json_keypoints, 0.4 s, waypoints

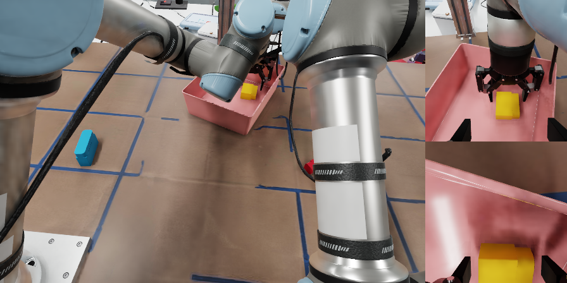R 731 -118 25, -18 2 -98, -10 -100 0, 76. L 619 -94 195, 70 -7 -71, -10 -100 0, 80. Camera -88 -40 611, 67 5 -74, 9 -100 2
{"right": {"points": [752.5, -120.4, 143.2, 735.8, -70.6, 25.1, 726.5, -166.0, 25.1]}, "left": {"points": [535.2, -85.9, 280.9, 614.0, -143.5, 195.1, 623.8, -44.3, 195.5]}}

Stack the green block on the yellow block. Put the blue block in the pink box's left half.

{"right": {"points": [753.1, -120.9, 238.1, 736.9, -65.3, 120.0, 726.4, -172.4, 120.1]}, "left": {"points": [477.0, -47.5, 337.2, 555.7, -105.3, 251.3, 565.6, -5.5, 251.8]}}
